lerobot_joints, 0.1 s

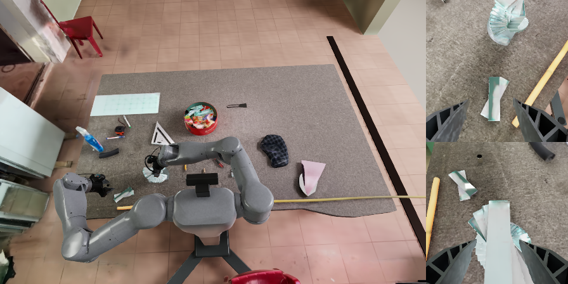R joints -15 -100 -14 -73 81 41 -2, 314 312 153, 5 57 -82, 100 -10 0, 49. L joints 161 -28 -153 -87 -18 4 -76, 213 534 181, 28 -32 -90, -77 -63 -1, 50. Camera -194 -40 1360, 49 0 -87, -5 -100 -2
{"right_j1.pos": -14.9, "right_j2.pos": -99.8, "right_j3.pos": -13.6, "right_j4.pos": -72.9, "right_j5.pos": 80.7, "right_j6.pos": 40.6, "right_j7.pos": -1.8, "right_grip.pos": 60, "left_j1.pos": 160.8, "left_j2.pos": -28.3, "left_j3.pos": -152.7, "left_j4.pos": -86.5, "left_j5.pos": -18.3, "left_j6.pos": 4.4, "left_j7.pos": -75.7, "left_grip.pos": 60}

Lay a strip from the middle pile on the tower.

{"right_j1.pos": -12.1, "right_j2.pos": -90.3, "right_j3.pos": -12.2, "right_j4.pos": -84.5, "right_j5.pos": 81.9, "right_j6.pos": 42.1, "right_j7.pos": -3.1, "right_grip.pos": 60, "left_j1.pos": 160.8, "left_j2.pos": -28.3, "left_j3.pos": -152.7, "left_j4.pos": -86.5, "left_j5.pos": -18.3, "left_j6.pos": 4.4, "left_j7.pos": -75.7, "left_grip.pos": 60}
